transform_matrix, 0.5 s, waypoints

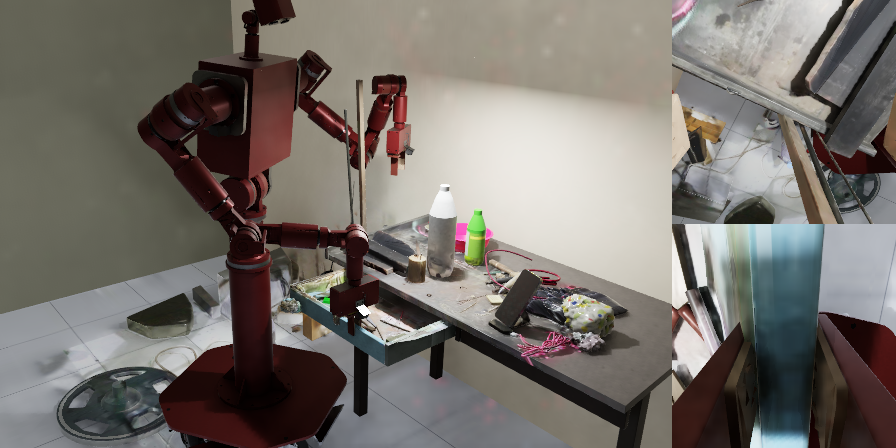R 366 -137 -48, 1 0 -100, -53 -85 0, 15. L 336 408 274, 0 -2 -100, -3 -100 2, 74. Camera 871 -1677 856, -32 88 -34, 94 34 0
right matrix: 0.848 -0.530 0.008 0.366 -0.530 -0.848 -0.002 -0.137 0.008 -0.003 -1.000 -0.048; gripper: 0.015
left matrix: 0.999 -0.032 0.000 0.336 -0.032 -0.999 -0.018 0.408 0.001 0.018 -1.000 0.274; gripper: 0.074

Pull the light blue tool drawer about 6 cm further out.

right matrix: 0.848 -0.530 0.006 0.349 -0.530 -0.848 -0.002 -0.164 0.006 -0.002 -1.000 -0.049; gripper: 0.000
left matrix: 1.000 -0.031 0.000 0.336 -0.031 -0.999 -0.018 0.408 0.001 0.018 -1.000 0.274
